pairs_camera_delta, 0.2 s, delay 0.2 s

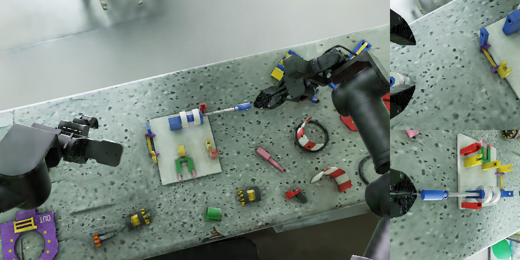R 184 -73 1043, -69 37 63, -21 -93 31, 0. L -272 24 935, 1 1 100, -25 97 -1, 61. Camera 1018, 0 -31 -95

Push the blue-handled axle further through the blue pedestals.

R: position x=+0 y=+0 z=+0 rotation rx=+0.1 ry=+0.0 rz=+0.0 | L: position x=-21 y=+12 z=+6 rotation rx=+1.6 ry=-3.8 rz=+17.0 grip=+1
